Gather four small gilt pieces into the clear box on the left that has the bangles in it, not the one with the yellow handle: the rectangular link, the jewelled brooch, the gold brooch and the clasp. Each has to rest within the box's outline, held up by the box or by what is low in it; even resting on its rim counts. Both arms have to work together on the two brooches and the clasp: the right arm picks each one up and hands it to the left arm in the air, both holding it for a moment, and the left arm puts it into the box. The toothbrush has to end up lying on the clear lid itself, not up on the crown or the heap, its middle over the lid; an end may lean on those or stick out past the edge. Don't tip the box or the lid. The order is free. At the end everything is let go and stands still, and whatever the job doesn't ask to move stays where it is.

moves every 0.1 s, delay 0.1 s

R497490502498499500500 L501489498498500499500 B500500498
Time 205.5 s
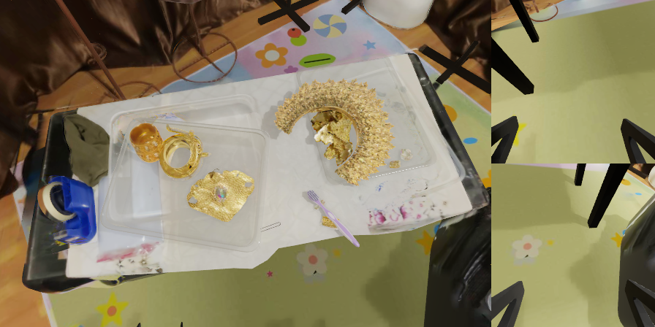C564 R569714236513555583599484495099e569688119 L429713241491553584599516500099e422688124

R491480503496498501500 L499478496496500499500
R485457510496495501493 L501453497495500499492
R481439516496494501493 L502440496493500498492
R480427520497493500490 L500425500496500498489
R480429518496493500494 L497421501496499499494
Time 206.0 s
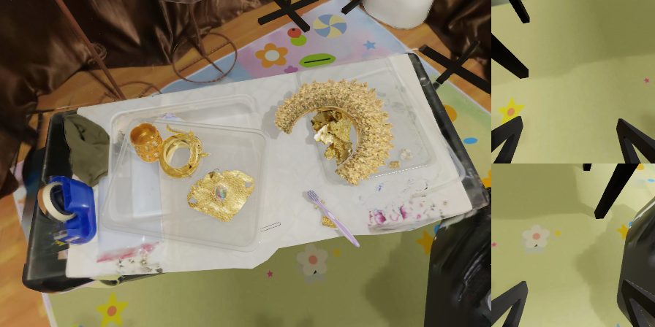C564 R565703237508568573599487501090e570687126 L433702236495569572599511497089e421687127

R481433516495493500491 L499425498495499499491
R480435516495493500495 L500427497495500498495
R479436517495494500493 L500429496495500498493
R476438517495494501495 L499430495495499499500
R472440518494493501494 L492435486489502508495e352317574
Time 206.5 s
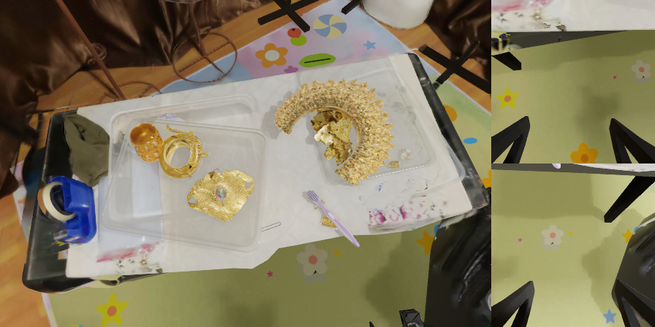C564 R557674243501579561599490511077e574677149 L437670235504579562600498496076e409674147

R465444518493492502500e602382574 L497434479485501505500e404314567
R484451516489493491500e590365572 L495434472484498504500e443327549
R485450517487494491500e550368565 L489431471485496504500e469348528
R485457518490496492500e516398549 L488445480491497504500e485397510
R491468518496498493500 L493463491499499504500e495445501
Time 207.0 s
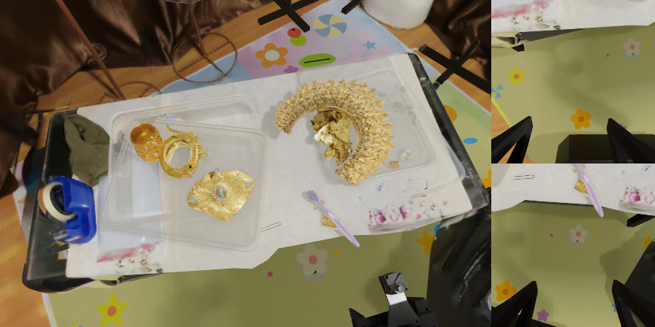C564 R540642253489586549597497526073e598635177 L439639228503590543600499495072e376612173

R490491509494499499500 L499488493498500501500
R490500506494499499500 L500494494497500500500
R487492506496498499500e493474511 L499490497
R488485507e494471510 L498490501
R492490507500499499500 L498497500e499483498
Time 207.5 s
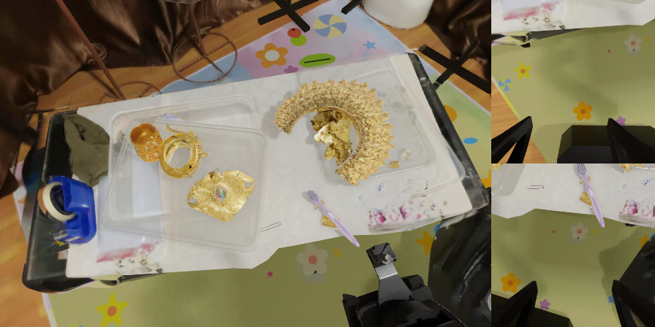C564 R537639256488590541596500527073e596618185 L439635226503592540600499495072e375599173

R492497503498498499500 L498499499e499482497
R492499502497498500500e495482505 L494493501503499502500
R491496503e496476506 L496496500
R497491506 L497499499
R498495504499500499500 Le499485497
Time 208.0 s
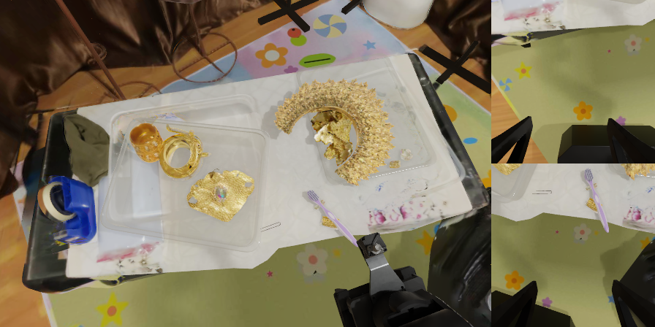C564 R533634258487591540596501529073e595609188 L439635225502592540600500495072e375594173

R498502502 Le500485498
R497502501e498490502 L497494502502500502500
R495501500e498490502
R499499501
hold
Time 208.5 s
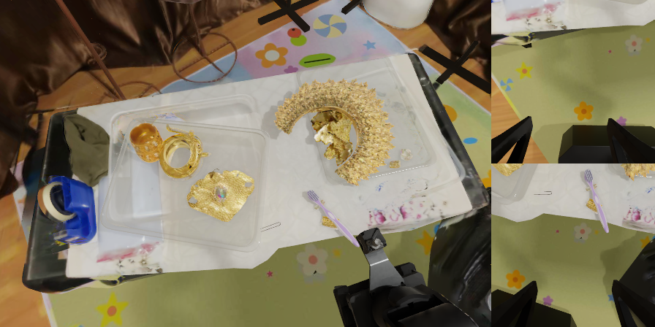C564 R533635258487592538596502530073e595605188 L439635225502592540600500495072e375591173

hold
hold
hold
hold
hold
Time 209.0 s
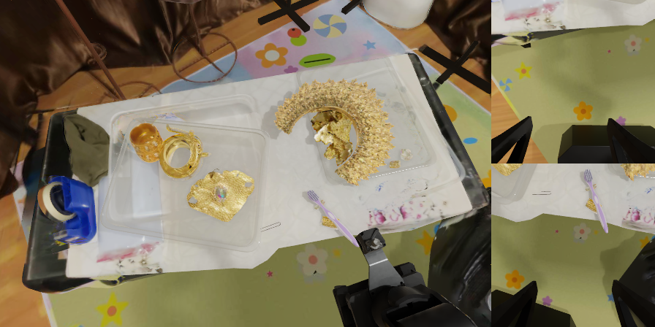C564 R533635258487592538596501530073e595605189 L439635225502592540600500495072e375591173

B505499500
B510498500
B515497500
B519496500
B520495500
B520495500
B520495500
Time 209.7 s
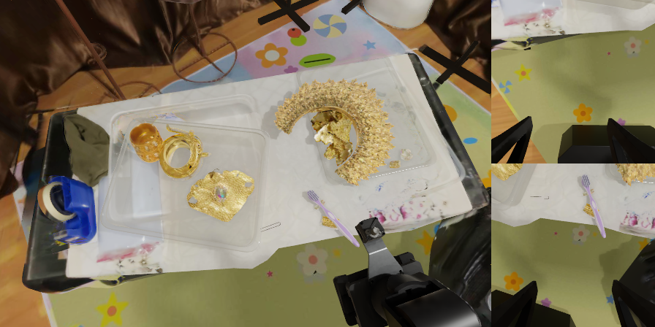C564 R534635262487592538595501530073e595605193 L440635229502592540600500495072e375591177

B520495500
B520495500
B520495500
B520495500
B520495500
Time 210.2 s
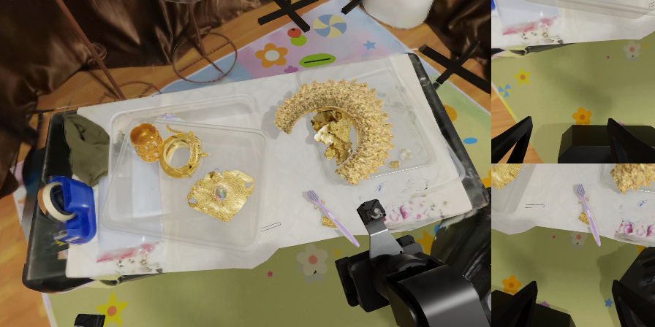C564 R535635268487592538595501530073e597605199 L441635235502592540600500495072e377591183

B520495500
B520495500
B520495500
B521495500
B521495500
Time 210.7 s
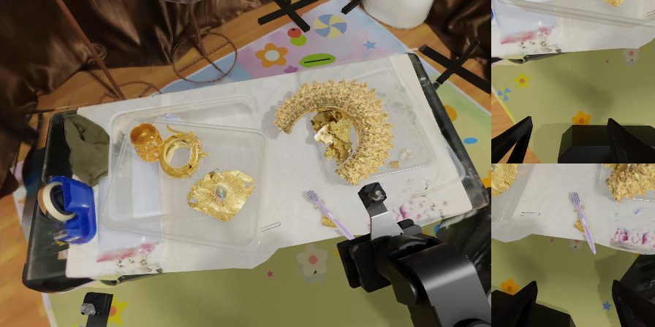C564 R537635274487592538595501530073e598605205 L442635241502592540600500495072e378591189

B521495500
B520495500
B520495500
B520495500
B520495500
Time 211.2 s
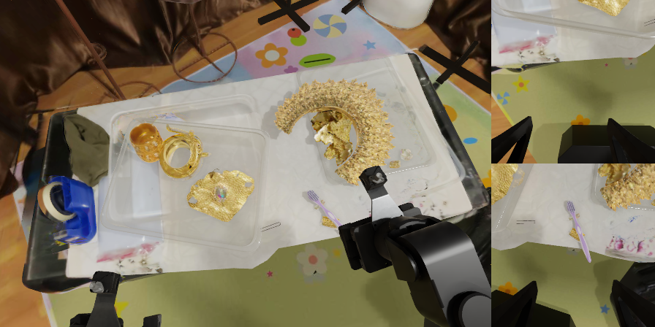C564 R538635281487592538595501530073e600605211 L444635247502592540600500495072e380591195

B520495500
B520495500
B520495500
B520495500
B520495500
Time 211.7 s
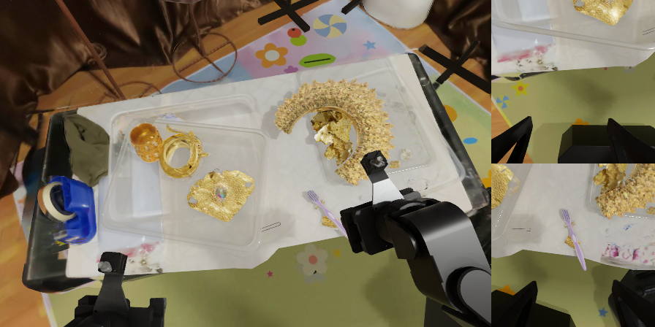C564 R539635287487592538596501530073e601605217 L445635253502592540600500495072e381591201

B520495500
B520495500
B520495500
B520495500
B520495500
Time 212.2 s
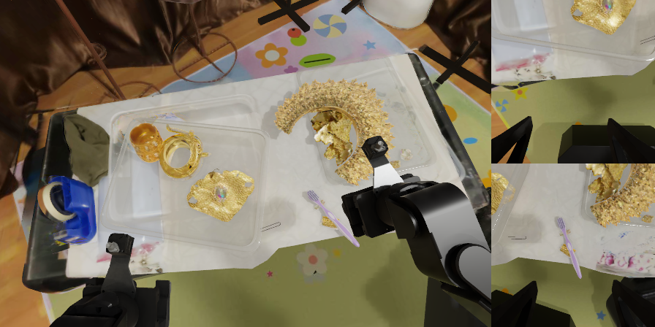C564 R541635293487592538596501530073e602605223 L447635259502592540600500495072e383591207

B521495500
B521495500
B521495500
B520495500
B520495500
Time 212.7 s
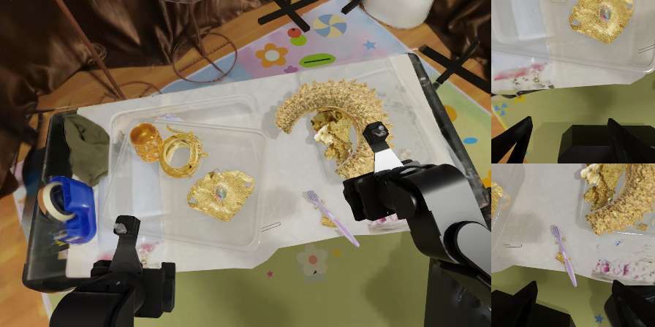C564 R542635299487592538596501530073e604605229 L448635266502592540600500495072e384591213

B520495500
B520495500
B520495500
B520495500
B520495500
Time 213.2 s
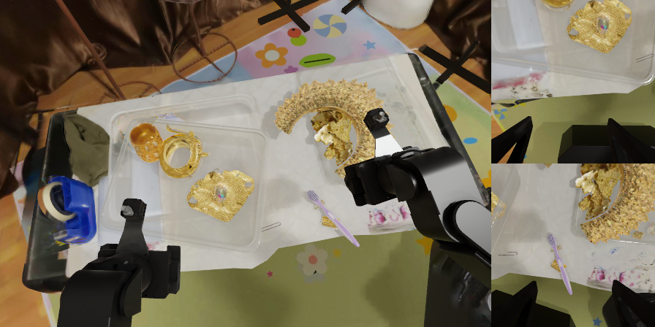C564 R544635305487592538596501530073e605605235 L450635272502592540600500495072e385591219

B520495500
B520495500
B520495500
B520495500
B520495500
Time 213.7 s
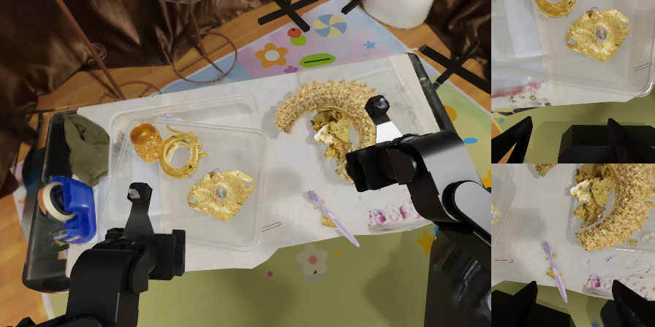C564 R545635311487592538596501530073e607605241 L451635278502592540600500495072e387591225

B520495500
B520495500
B521495500
B521495500
B521495500
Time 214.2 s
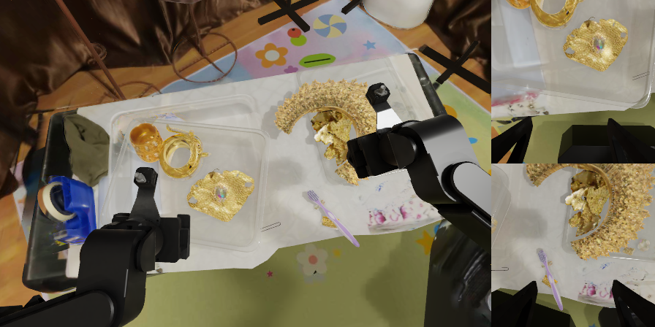C564 R547635317487592538596501530073e608605247 L452635284502592540600500495072e388591231

B520495500
B520495500
B520495500
B520495500
B520495500
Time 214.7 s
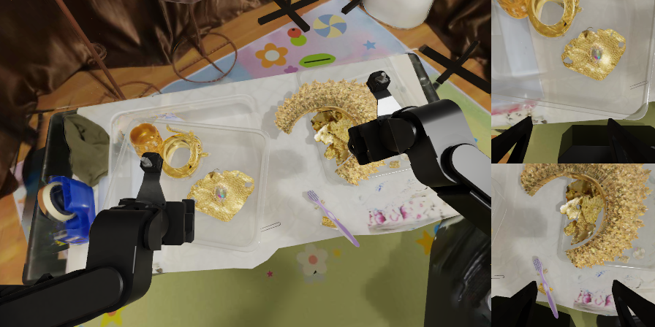C564 R548635323487592538596501530073e610605253 L454635290502592540600500495072e390591237

B520495500
B520495500
B520495500
B520495500
B520495500
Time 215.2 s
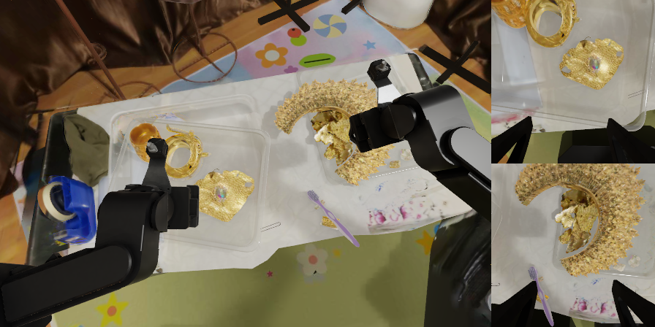C564 R549635329487592538596501530073e611605259 L455635296502592540600500495072e391591243

B516496500
B511497500
B506498500
hold
hold
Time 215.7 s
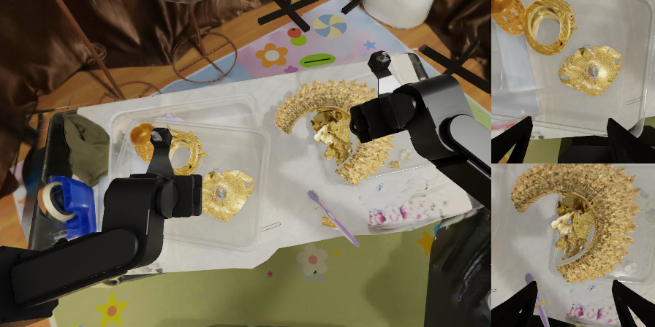C564 R550635333487592538596501530073e612605263 L456635300502592540600500495072e392591247

hold
R499506493501498500495
R498512486502497500495
R498521475502495500491
R502531468501494501494e522505486
R504533469500495500500e521502486
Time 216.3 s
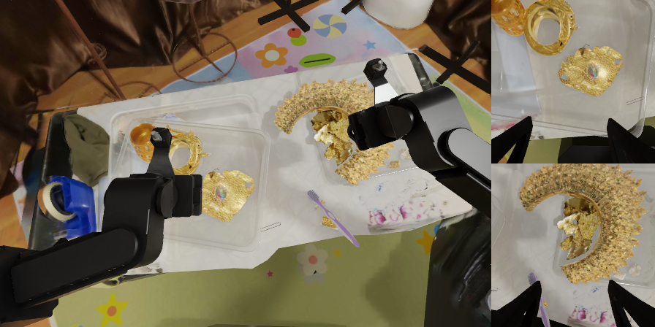C564 R548637329484589542594501534063e614607262 L456635300502592540600500495072e392591247

R506528469501494498495
R499524469503493501495
R500530467501494501500
R501531466500494501494
R501529467501494501494e515512486
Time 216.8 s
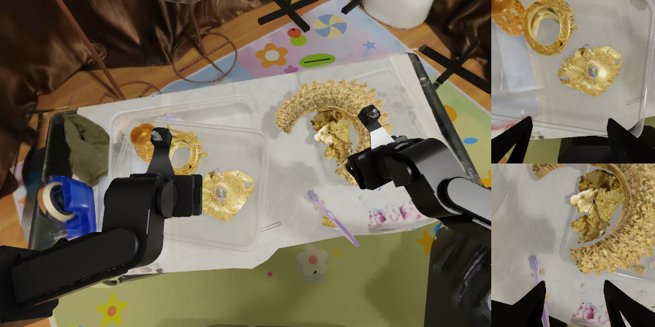C564 R546649317479588544591500542055e621612256 L456635300502592540600500495072e392591247

R502529466501495500500e515512485
R502530465501494500494
R499530464501493501494
R502531464500494500500
R502526468501495500495
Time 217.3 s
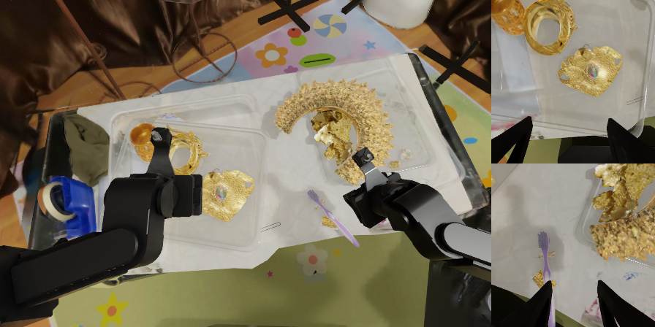C564 R545662304474585546586499550044e626618250 L456635300502592540600500495072e392591247

R501523471500495500495
R502520475499496500500
R503517480500497501500
R504514482
R505511486
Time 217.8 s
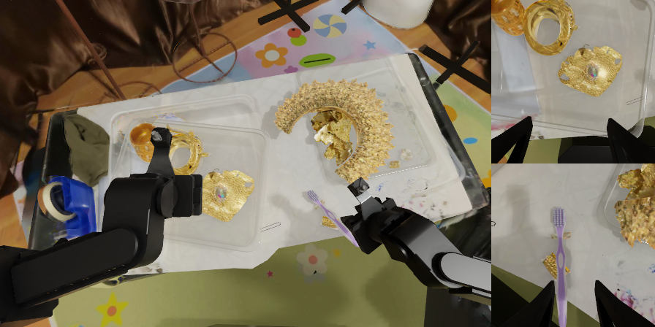C564 R543670295470583547583498556038e628623246 L456635300502592540600500495072e392591247

R503508488499499500500
R503507490
R504510487499499499500
R505511487499498499500
R505510488e506508490
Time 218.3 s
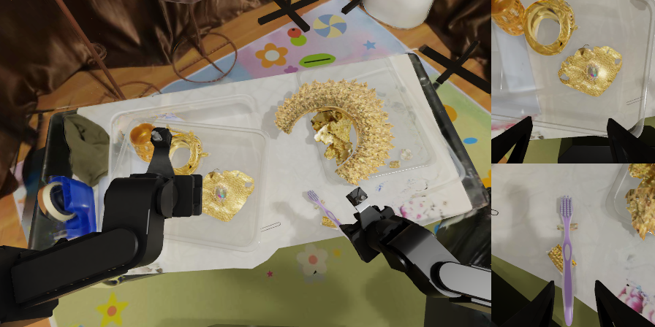C564 R543672292469583547582498558038e628625245 L456635300502592540600500495072e392591247

R505510488499499500500e506509490
R503506490
R504501494
R505500496
R505500497
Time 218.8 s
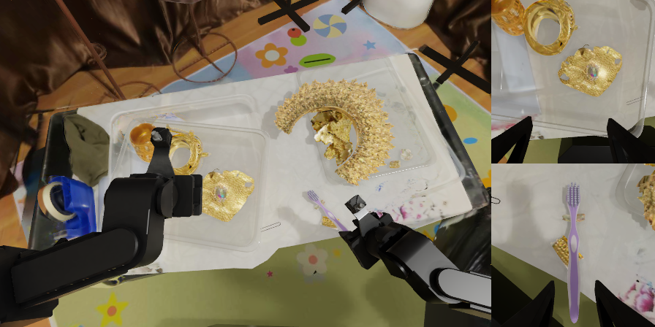C564 R542675290468583546581498559038e629627243 L456635300502592540600500495072e392591247

R505500497
R503501497
R501501498
hold
hold
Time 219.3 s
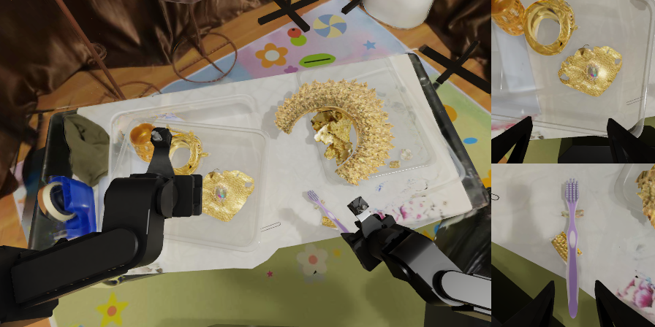C564 R544675289468583545581499559038e630627242 L456635300502592540600500495072e392591247

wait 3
R498507500499500499500
R497512500498499499500
R496514500497499499500
R497515502
R495514502
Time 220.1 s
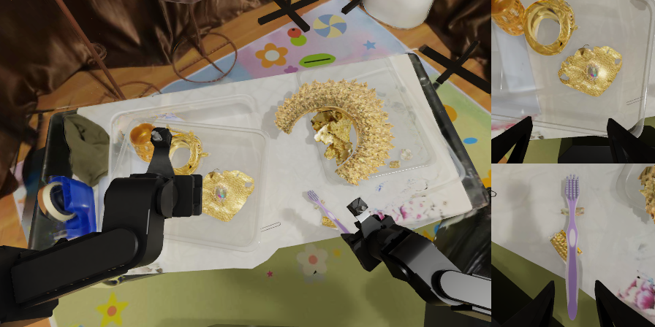C564 R544677289469584545581498559038e630628242 L456635300502592540600500495072e392591247

R493514501
R494511500
R494510501497500499500
R494511502
R493512503
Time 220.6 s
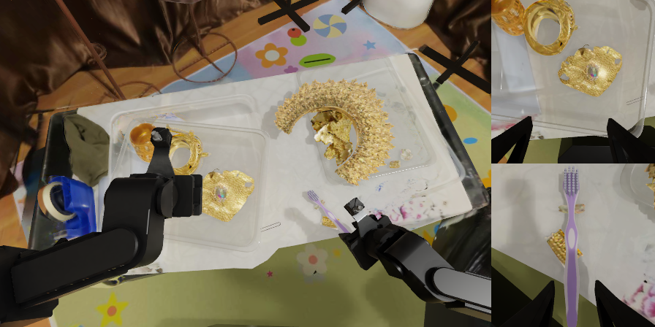C564 R543680290469584544581499559038e629629243 L456635300502592540600500495072e392591247

R495511501
R495508500
R495505499
R495505500
R495505500
R495505500
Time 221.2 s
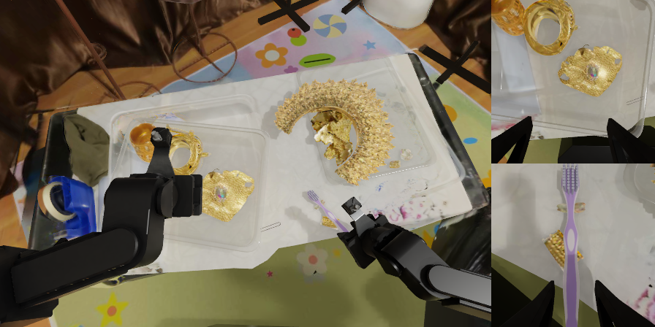C564 R543682290469585544581499559038e628630243 L456635300502592540600500495072e392591247

R496503499
R498502499
hold
hold
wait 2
R500500500500500500461
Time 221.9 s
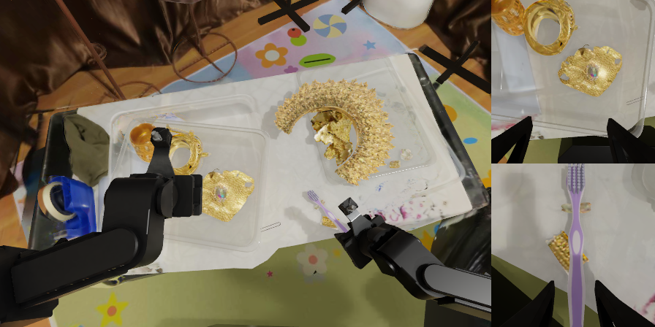C564 R542683290469585543580499560038e627631244 L456635300502592540600500495072e392591247

R500500500500500500461
R500500500500500500476
R500500500500500500489
R500500500500500500489
R500500500500500500489
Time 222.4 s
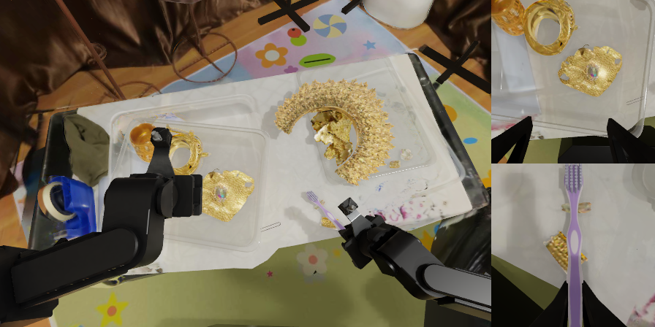C564 R542683290469585543580499560012e627630244 L456635300502592540600500495072e392591248

R502494502501500500490 L505503500500504501500
R504488504502500501490 L512506500500508501500
R513482512504502500490 L521513499498513502500
R523479519505505499490 L528517498497517503500e510497513
R525467520505505499490 L530520497497517502494e513496515
R519458515504504499490 L524515499499515503494
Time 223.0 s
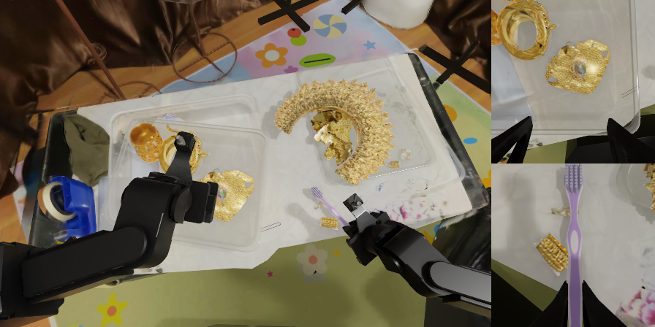C564 R545680292471585544582498558012e629628243 L464639299508592538597502475070e394591250

R512454512505502499490 L521509501499513502500
R508453511504501501490 L522511501498513502500
R510454513503501501490e509483496 L522513501499513502500
R512455515504501500490e509484495 L521514500499512502500
R516468524504501501490 L521516499498512503500e514499514
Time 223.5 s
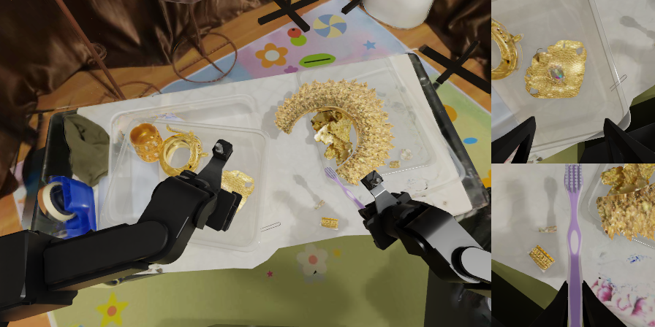C564 R550663297473585545583497556012e632620243 L474643299514593535588505453065e398591254

R522480533503501501490 L522517499497513503500e515499515
R532488541502505500490 L521515499497513503500
R527490530503506499490 L513506502499507501500
R524490529503505499490 L513508502499507501495
R523492531 L517511501499510502495
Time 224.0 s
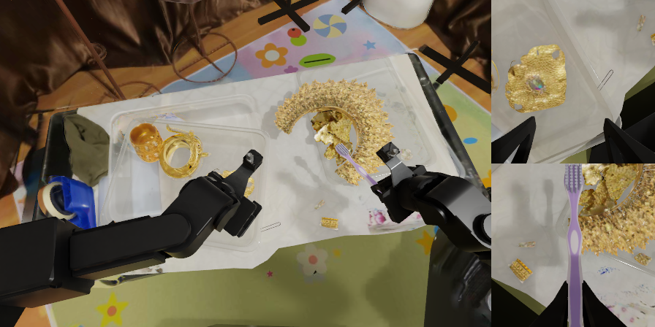C564 R556658307471584546582497557012e634616242 L483648298517594530577507436064e404591259

R530491541502504500490 L522514500499512503500
R524491530502504501490 L515509500499508502500
R522491529502504500490e500500500 L514510500498508501500
R521492531e498500502 L517513500498511502500
R526493539502504501490 L522516500498512502500
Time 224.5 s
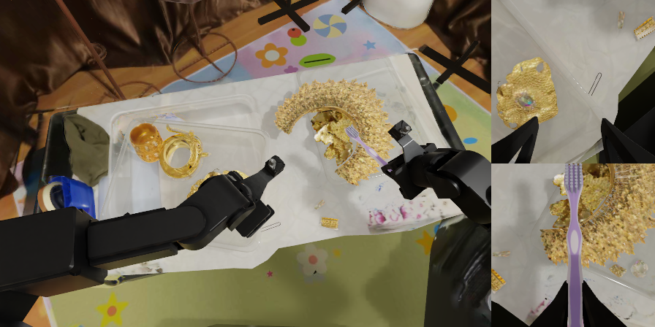C564 R564657320471584546582497557012e634615242 L490651298519594527564508424060e408591263

R519496527501504501490 L515513499498507501500
R517491528502503501490 L512513500498507502500
R516489532 L516514499498511502500
R522489540502503501490 L522516499498512502500
R519491528501504500490 L515513500499507502500
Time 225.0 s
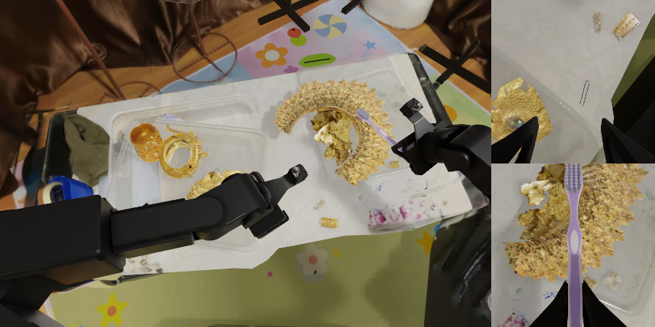C564 R573658332471584546582497557012e631614246 L499655297521595522548509413060e415592267

R519492527501503500490 L513513500499507502494
R518492530 L517514499498511502494
R523491539502503501490 L522516499498513502500
R520492527502504501490 L515513500498507502500
R520498525501504500490 L513513500498507502500
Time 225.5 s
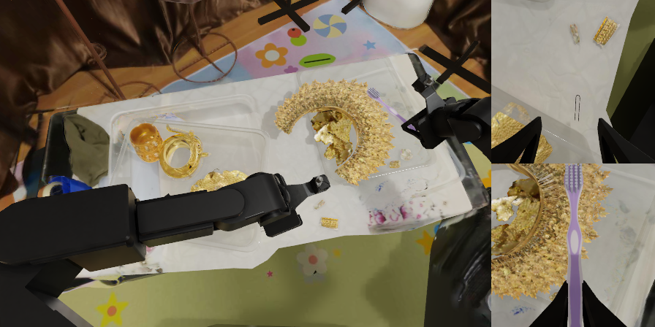C564 R581657345471583547583497555012e626612252 L507659297522596517532509406054e422593272

R519501529 L517515499498511502500
R523500538 L522517499498512503500
R521497526501504499490e483496513 L515513499498507502500
R519510516500505499490e489504507 L514513500499507501500e514511507
R510522510 L517515499499511502500e518512508
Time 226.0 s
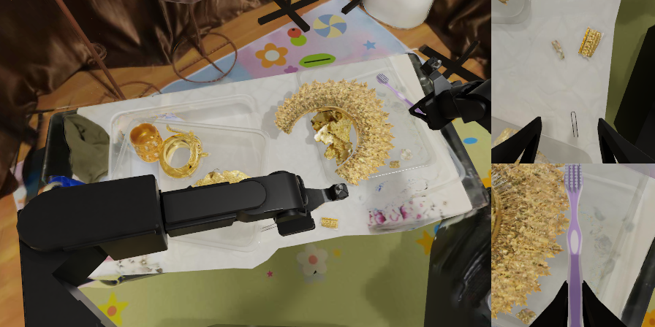C564 R588659357472583548584496555012e618610259 L514663296522597512516509402054e431594276

R508533510 L522517497497512502500
R506536504 L529515499498515502495
R507529501 L527516501499515502495
R505518499 L520515501499510502500
R503508499 L515515500498508502500
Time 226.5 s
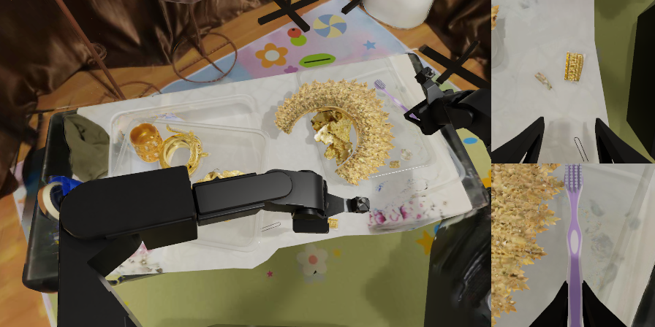C564 R590671360472583549585497553012e613614262 L524668295521598506491508401049e441596279

R501502500 L514514500498508502500
R501500500 L516514500499508502500
L514512498499507502500
L510511498498505502500
L508510499499504501500
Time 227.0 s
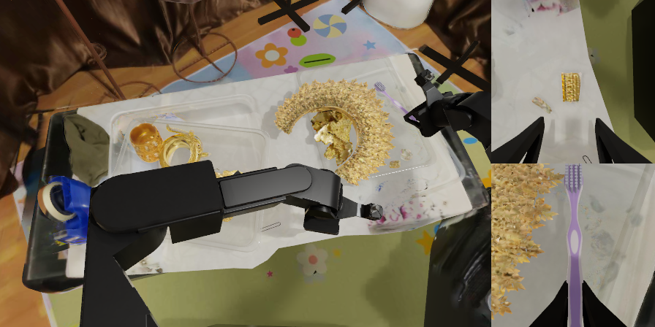C564 R590672360472583549585497553012e613614262 L531672295519598502476506403049e450597281

L508510498499504501500
L508510497498504501500
L510509497499504501500
L508509497499503501500
L504508497e505509501
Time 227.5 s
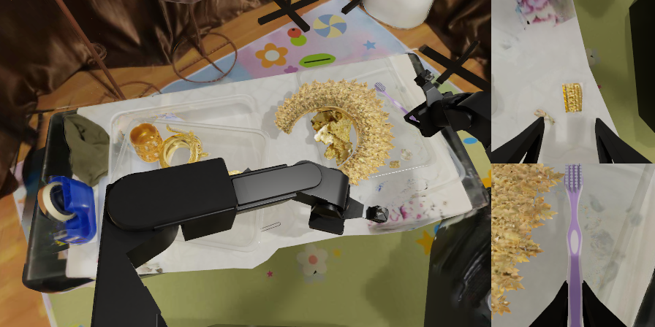C564 R590672359472583549585497553012e613614262 L534673295518598500470506405049e454598281

L502507497
L502506497
L503503498
L502502498
L502502498
L502502498
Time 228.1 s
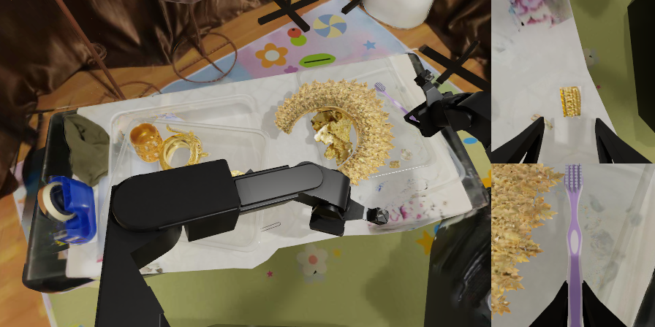C564 R590672359472583549585497553012e613614262 L534675295517598499470505405049e455599282

L502501499
hold
hold
hold
R500509500499502501490 L500504500499498501500
R500517500498503501490 L501508500499495501500
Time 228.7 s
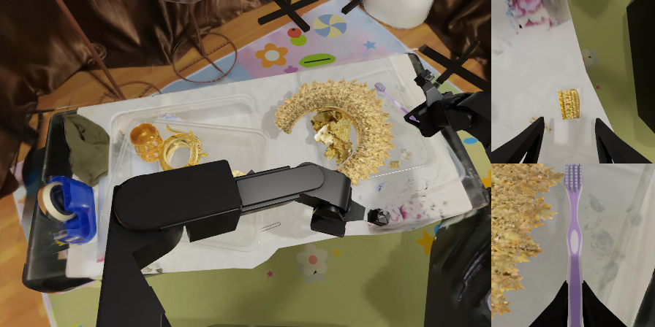C564 R590672360472583549585497553012e612614262 L534675295517599499470504405049e456600282

R500517500497502500490 L502507500499496500500
R498516500497502500490 L501509498498496501500
R498513502498503500490 L501510500498494501500
R498511500 L502509499498495501500
R498512499498501500490 L501509498498498501500
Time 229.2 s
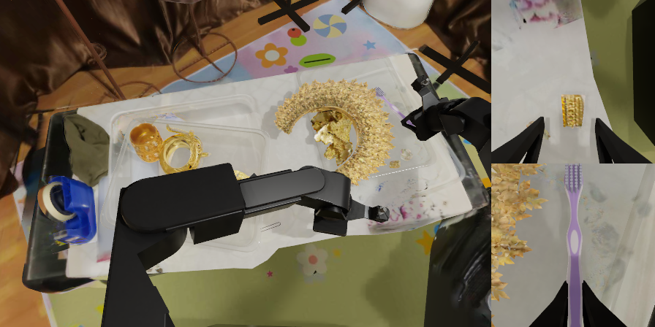C564 R591678360474584548587499550012e610616263 L535679295516599499478503403049e457603282

R498509500498501500490 L501508500
R498508501 L500510500499498501500
R497506500 L499508499
R498504500 L499508498
R498503500 L499508499499500501500
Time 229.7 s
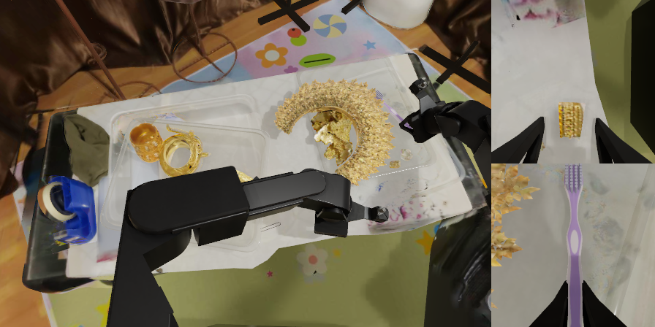C564 R591681360474585547587500549012e608617264 L535682295515599498480501402049e458605282

R498502500 L500510499
R497502500 L500508499
R497502500 L499504499
R497502500 L499503499
L499503499
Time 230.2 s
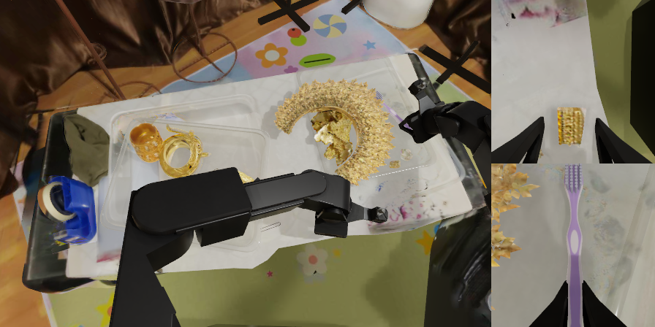C564 R591682359474585546587500549012e608617264 L536684295515599497481500402049e459606282

L499503499
L499503499
L499503499
L499503499
L499503499
L499503499
L499503499
L499503499
L499503499
L499503499
L499502499
L499501499
R500500500499500500517 L499501499499500501461
R500499500499500500517 L499501499499500501461
R500498501500500500515 L498501501500499501475
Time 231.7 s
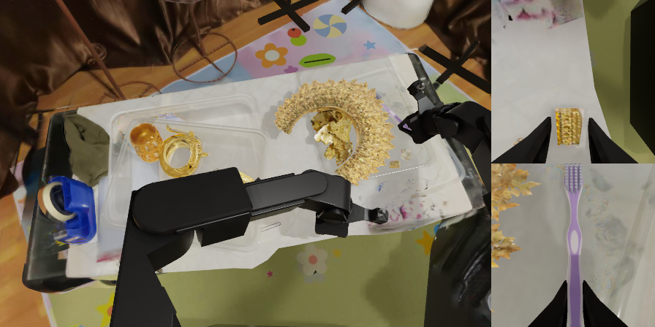C564 R591682359474585546587500549019e607618264 L536684295515599497480500402029e459606282

R499497501 L497501501500499500488
R499497501 L498501501500499500488
R499497501 L497501501500500501488
L498501500
R499489500502498500500 L495489502502500499490
R499479499504495500500 L492478502503502498490
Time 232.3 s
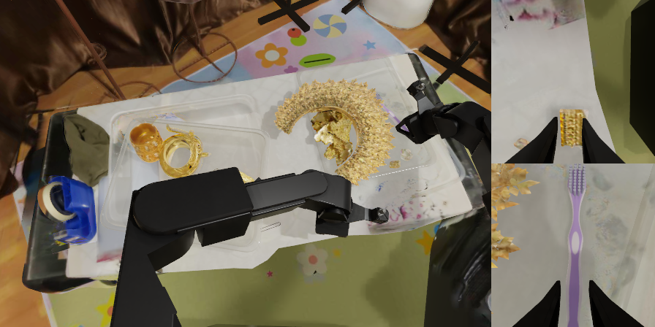C564 R590682359474585546587500549027e607617264 L536684295515599497480500402023e458605282

R499478495504491499500 L482472502503501498490
R506482493503490498500 L474467507503497498490
R507484493502489497500 L471468506502496497490
R506488497502494498500 L483476503502498497490
R507491497501495498500 L483477503502498498490e475494494
